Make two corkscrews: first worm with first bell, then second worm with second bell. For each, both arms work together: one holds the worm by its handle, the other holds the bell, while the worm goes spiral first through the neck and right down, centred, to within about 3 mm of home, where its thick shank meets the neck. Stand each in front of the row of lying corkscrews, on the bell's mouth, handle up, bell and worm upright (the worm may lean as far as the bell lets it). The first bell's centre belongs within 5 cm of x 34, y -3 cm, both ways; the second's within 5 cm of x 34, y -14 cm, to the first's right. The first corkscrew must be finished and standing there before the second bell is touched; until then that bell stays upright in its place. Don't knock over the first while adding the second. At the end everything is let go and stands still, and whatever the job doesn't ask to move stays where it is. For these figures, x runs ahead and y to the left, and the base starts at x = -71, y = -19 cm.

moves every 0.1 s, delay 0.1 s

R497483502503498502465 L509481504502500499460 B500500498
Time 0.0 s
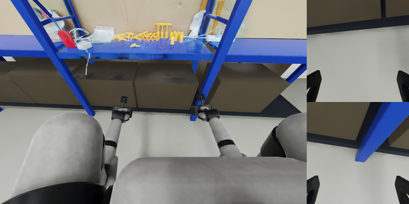C545 R584652386514563577598478499089e573603267 L442657384485566573597524498089e453603268

R491467504505496504465 L519464508504500497460
R491455506506495505479 L526450512506501496463
R493456504506495505500 L529452511505501495483
R492456504506494504500 L530452511505500495500e518503506
R491456504506494504500 L530449512506500495500e521502509
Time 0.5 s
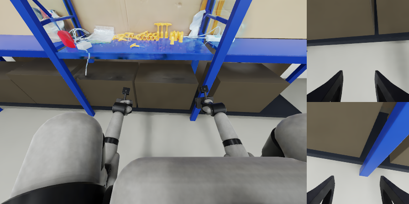C545 R581630390504553585598484506053e576603265 L452635389488561578598521499037e455603269

R491457504505495505500 L529449512506501495500
R492455504506495505500 L529450512505501495500
R490454505506494505500 L528449512505501495500
R491453506506494505500 L529447512506501496500
R491452506506494505500 L529447512506501495500e525494519
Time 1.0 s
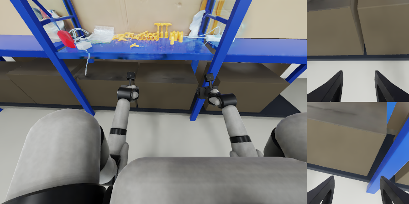C545 R577608392492544589599490514053e580601266 L464609394492554584599515500037e463601276

R491452506507494505500 L529449512506501495500e529492520
R490452506507494505500 L530448512506501495500
R490453506506494504500 L530447512506501495500
R490452506507494505500 L528446512506501495500
R491450506507494505500 L526445511506500496500
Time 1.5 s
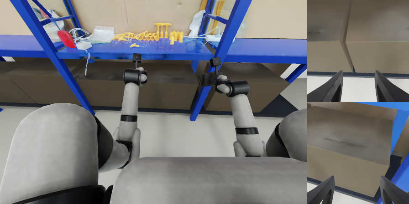C545 R573584395480532593597495523053e582597272 L477584400497546589600507499037e474595286

R491451505506495505500 L527446511505500496500
R489450506507494505500 L528447512505501496500e530477522
R489451506507494505500 L528450511505501496500e531476519
R491455505506494505500 L530453510505502495500
R493474503503497503500 L520472506503502497500
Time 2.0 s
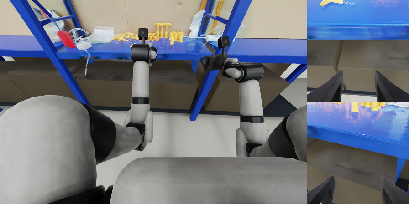C545 R569559398469519593595498532053e582592279 L489557405500537593600501500037e484586295

R497492501 L507491502
R498504500 L501504500
R499506500 L500506500
R499506500 L500505500
R499506499 L501505500
R500505499 L501504500
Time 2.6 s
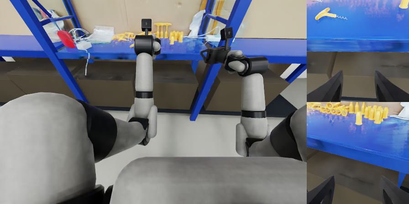C545 R568555398468517593595498533053e582590282 L491554406501535593600500499037e486582298

R500503500 L500503500
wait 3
B504503500
B508505500
B512508500
B515510500
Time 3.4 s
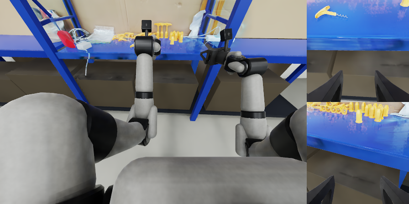C545 R567556399468517593595499533053e581590282 L491554407501536593600500499037e486583299

B516511500
B516511500
B516511500
B516511500
B516511500
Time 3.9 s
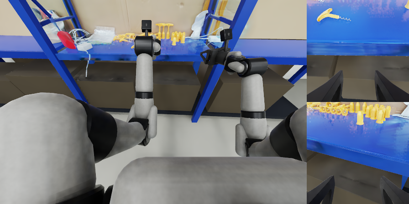C545 R569556400468517593595499532053e583591283 L493555407501536593600500499037e488583299

B516511500
B516511500
B516511500
B516511500
B516511500
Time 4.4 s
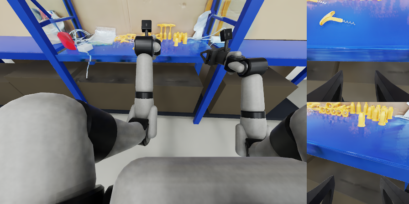C545 R568557402467517593594499533053e583592285 L492556408500536593600500500037e488584300

B516511500
B516511500
B516511500
B516511500
B516511500
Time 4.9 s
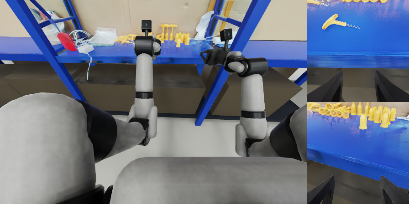C545 R572559399468517593594499533053e587593282 L495557406501536593600500499037e491585297

B516511500
B516511500
B516511500
B516511500
B516511500
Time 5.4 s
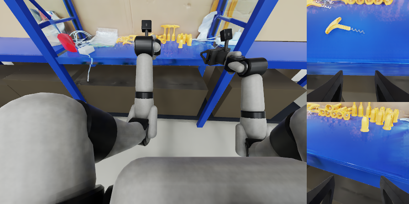C545 R568552400467517593594499533053e583586283 L491550407500536593600500500037e487579298

B516511500
B516511500
B516511500
B516511500
B516511500
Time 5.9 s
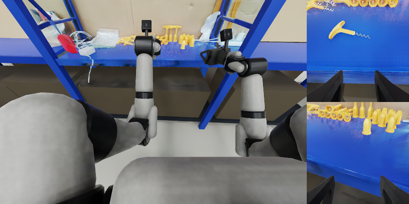C545 R566558398468517593594499533053e581592281 L490556405500536593600500499037e486584297

B516511500
B516511500
B516511500
B516511500
B516511500
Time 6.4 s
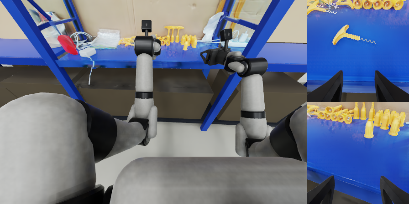C544 R569555403467517593594499534053e585589286 L493553409499536593600500500037e489581301

B516511500
B516511500
B516511500
B516511500
B516511500
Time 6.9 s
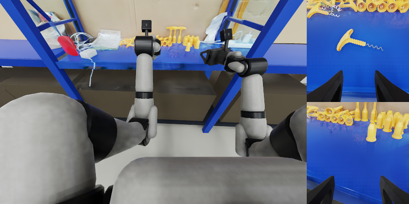C545 R567561398468517593595499532053e581595281 L491559406501536593600500499037e486587298

B516511500
B516511500
B516511500
B516511500
B516511500
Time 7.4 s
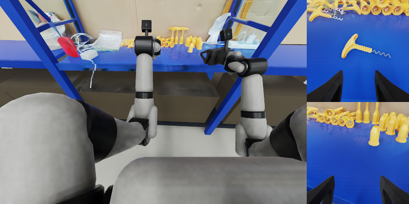C545 R571560402468517593594499533053e586594285 L495558409501536593600500499037e490586300

B516511500
B516511500
B516511500
B516511500
B516511500
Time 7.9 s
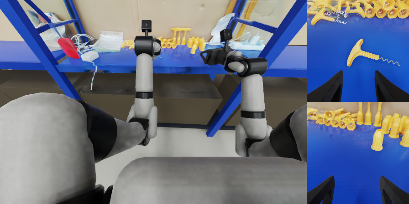C545 R562557402467517593594499534053e578591286 L486555409500536593600500500037e482583301

B516511500
B516511500
B516511500
B516511500
B516511500
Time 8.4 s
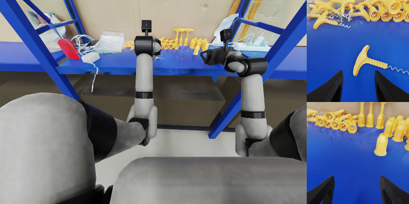C545 R568557402467517593594499534053e584591285 L491555408499536593600500500037e488583299

B516511500
B516511500
B516511500
B516511500
B516511500
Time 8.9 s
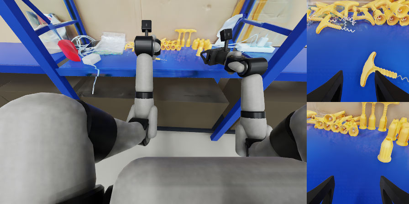C546 R571562402469517593595499532053e584596285 L494560409501536593600500498037e489588301

B516511500
B512509500
B508506500
hold
hold
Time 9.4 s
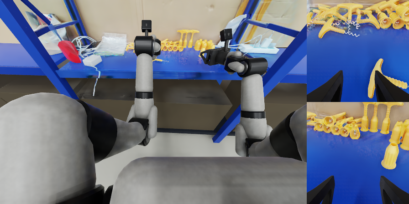C545 R570556401467517593594499534053e586590285 L493554407499536593600500501037e490582299

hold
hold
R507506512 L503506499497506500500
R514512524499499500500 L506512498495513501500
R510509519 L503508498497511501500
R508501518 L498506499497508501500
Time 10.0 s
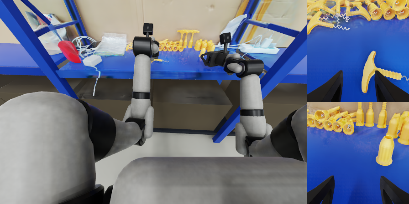C545 R575563407467521592594502534053e587588287 L495559407509542590599502489037e485583299

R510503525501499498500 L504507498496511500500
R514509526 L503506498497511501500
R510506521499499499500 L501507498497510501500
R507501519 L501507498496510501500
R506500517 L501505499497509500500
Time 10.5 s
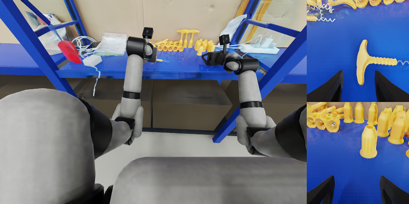C545 R581566418467522592594501534053e588582291 L498563405525547584596501471037e476582299

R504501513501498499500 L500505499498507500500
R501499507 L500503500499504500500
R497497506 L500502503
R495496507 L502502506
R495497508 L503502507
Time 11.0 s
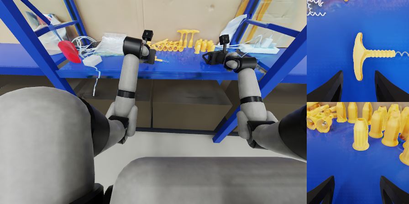C545 R583567423467522592594501534053e587578295 L498567406530550581594501465037e472581300

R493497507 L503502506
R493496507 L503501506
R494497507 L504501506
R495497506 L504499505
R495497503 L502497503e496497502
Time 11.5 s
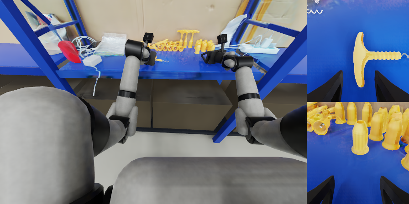C545 R582568426467522592594501534053e586576297 L499570408530551581594500465037e472581300

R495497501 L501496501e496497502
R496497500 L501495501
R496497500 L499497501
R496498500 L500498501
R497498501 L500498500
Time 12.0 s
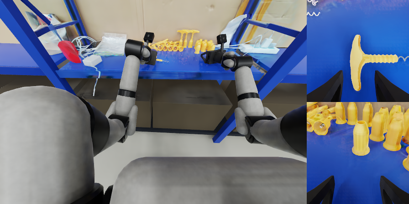C545 R581568426466522591594501535053e586576297 L500569409531550581593499464037e472581300

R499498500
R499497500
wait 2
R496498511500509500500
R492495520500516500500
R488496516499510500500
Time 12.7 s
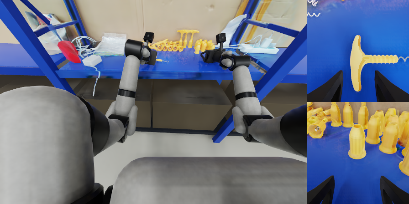C545 R580566430477521595597499524053e583575299 L500569409531550581593500464037e472581300

R490497513499509501500
R499500514499512500500
R496500514499511501500
R496497510500508501500
R498496509500505500500
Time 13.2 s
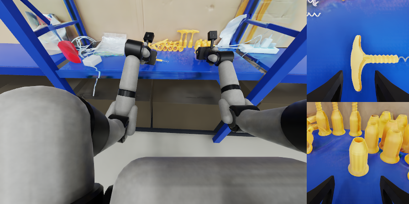C545 R576565436491522597600500510053e574571305 L499569409531550581593500464037e472581300

R501500508
R503502507
R503500507
R503500507
R503499507
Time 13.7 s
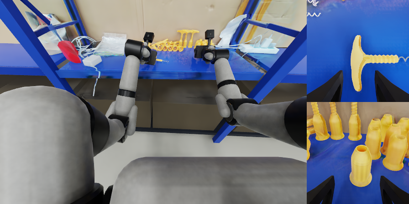C545 R575566440493523597600499508053e571566308 L499569409531550581593500464037e472581300

R503499504
R503500501
R503501500
R503501500
R503501500
R503501500
R502501500
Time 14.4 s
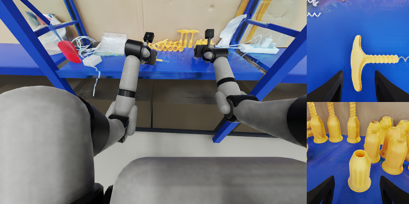C545 R576565441493523597600499507053e570564309 L499569409531550581593500464037e472580300

hold
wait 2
R501501505 L500500503
R500501509 L500501505
R499499509 L500500505
R498496507 L499501503
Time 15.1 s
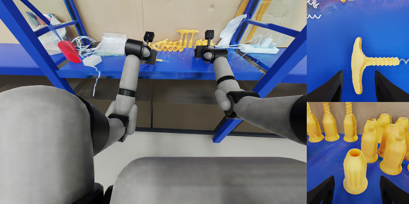C545 R576567443494523597600500507053e569559311 L500569410531550581593500464037e472580301

R498496507 L500501503
R499499507 L500501504
R498499507 L500503504
R498496507 L499502503
R497495504501499500460 L499501502500500500463
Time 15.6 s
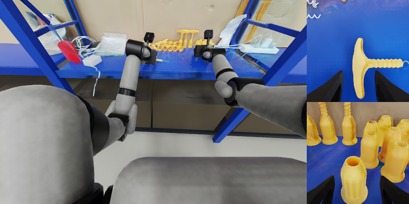C545 R577567446494524597600500506053e567550313 L499569411530550581593501464037e472580301

R495494503502499500460 L500501501500500500463
R496499501501499500470 L501504500499500499478
R498502500500500500482 L500504500
R500504500499500500482 L500504500
R501503500499500500482 L500503500
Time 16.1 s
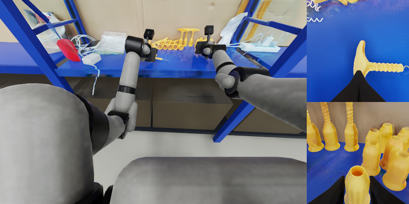C544 R575561447493522597600500507029e564543314 L498564412530549582594501465000e471576302

R500503500 L500503500
R499504500 L500503500
R499503500
R500503500 L500502500
R500503500
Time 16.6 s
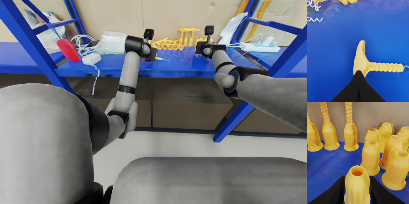C544 R575561447493522597600500507029e564543314 L498564412530549582594501465000e471576302

R499502500 L500502499
hold
hold
hold
hold
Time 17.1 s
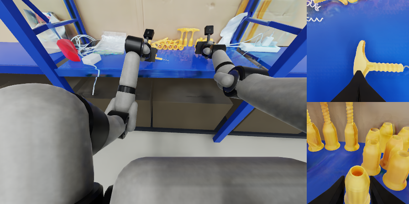C544 R575561447493522597600500507029e563543314 L498564412531549582594501465000e471576302

hold
hold
L500501500500500500538
L500502500500500500538
L500502500500500501529
L500502500500500501509
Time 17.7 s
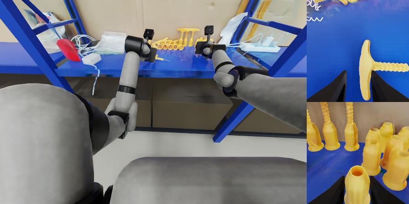C544 R575561447493522597600500507029e563543314 L498564411531549582594501465036e471576302

hold
hold
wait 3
L500502501500503500500
L500504501500506500500
L500503501500504500500
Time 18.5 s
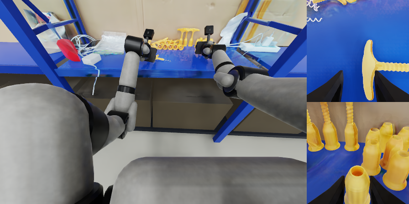C544 R575561447493522597600500507029e563543314 L498564412534549581592501461037e470576302

L499503500
L499503500
L500503500
L500503500
L500503500
L500503500
L500503500
L500503500
L500503500
L500503500
L499503500
L499502500
L502503499500501501500
L505504498500502501500
L505504498
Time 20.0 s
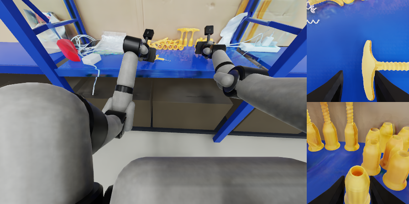C544 R575561447493522597600500507029e563543314 L499565412535549580592501460037e468576302

L507506497
L509508496
L509508496
L507508496
L506508496
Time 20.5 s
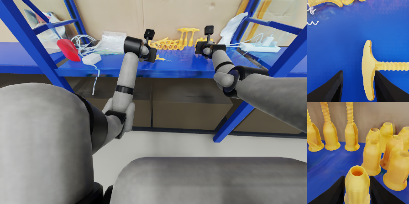C544 R575561447493522597600500507029e563542314 L499564412534548581592502460037e468576302

L506508497
L506508497
L506508497
L506508497
L506508497
L506508497
L506508497
L506508497
L506508497
L506508497
L506508497
L503501497
L500494498499502500500
L498490490
L497487484
L499488483
L500486488
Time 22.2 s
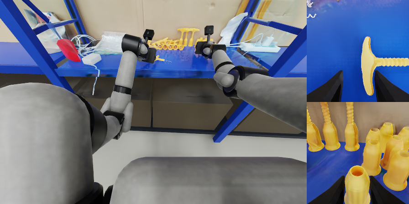C544 R575561447493522597600500507029e563542314 L498565407535552578591500459037e467576301

L502488495503501500500
L503492499503501500500
L504495503
L504495505503501499500
L506493506503501499500
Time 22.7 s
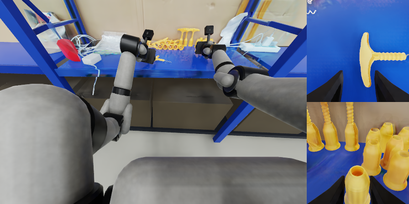C544 R575561447493522597600500507029e563542314 L498564406535551578591501458037e466577301

L506495506
L506494506503500500500
L507492505504501500500e498497502
L507490503504501500500e497497502
L505489502503501500500
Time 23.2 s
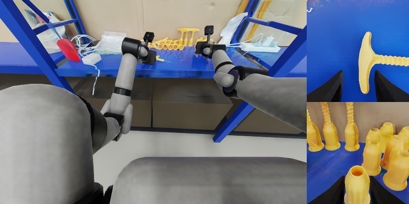C544 R575561447493522597600500507029e563542314 L499567408536552578591499458037e466577301

L503489502503501500500
L503488501503501500500
L503488501503501500500
L503488501504500500500
L503491501
